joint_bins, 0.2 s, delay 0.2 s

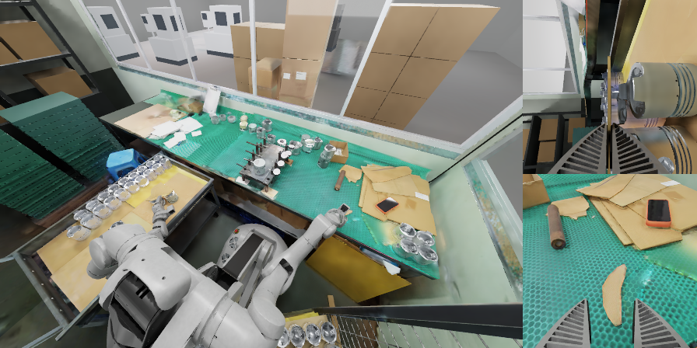R joints -62 6 19 -100 -17 -71 3, 686 -426 256, 68 -28 -67, -38 -92 0, 55. L joints 121 31 -10 -72 21 21 41, 241 787 131, 55 82 -16, -9 -13 -99, 3. Camera 65 -213 1157, 56 32 -76, 49 -87 0

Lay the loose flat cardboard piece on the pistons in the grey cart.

128 128 128 128 128 128 128 119 128 128 128 128 129 128 128 0
